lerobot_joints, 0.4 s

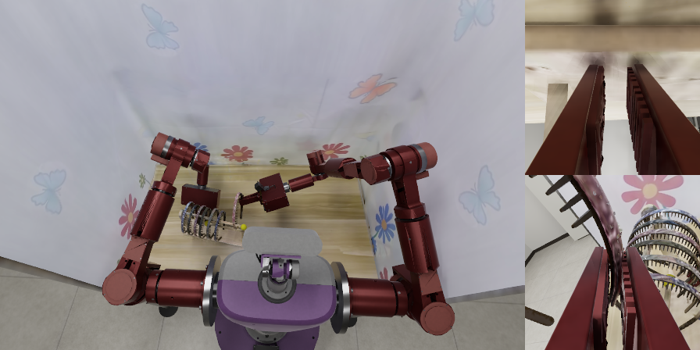R joints 39 107 100 89 -95 -78 66, 318 119 295, -28 94 -22, 84 13 -53, 5. L joints 165 -103 -67 -71 -18 -79 -158, 327 334 30, -72 10 -69, -15 -99 1, 9. Camera -93 37 1231, 49 1 -87, 5 -100 1
{"right_j1.pos": 38.8, "right_j2.pos": 106.5, "right_j3.pos": 100.4, "right_j4.pos": 88.6, "right_j5.pos": -94.7, "right_j6.pos": -77.8, "right_j7.pos": 66.4, "right_grip.pos": 5, "left_j1.pos": 165.1, "left_j2.pos": -102.9, "left_j3.pos": -66.8, "left_j4.pos": -70.5, "left_j5.pos": -17.8, "left_j6.pos": -79.4, "left_j7.pos": -158.1, "left_grip.pos": 10}

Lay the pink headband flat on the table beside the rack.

{"right_j1.pos": 38.5, "right_j2.pos": 107.2, "right_j3.pos": 96.5, "right_j4.pos": 90.4, "right_j5.pos": -103.2, "right_j6.pos": -73.3, "right_j7.pos": 80.6, "right_grip.pos": 0, "left_j1.pos": 165.2, "left_j2.pos": -103.0, "left_j3.pos": -66.9, "left_j4.pos": -70.6, "left_j5.pos": -17.8, "left_j6.pos": -78.7, "left_j7.pos": -158.1, "left_grip.pos": 9}
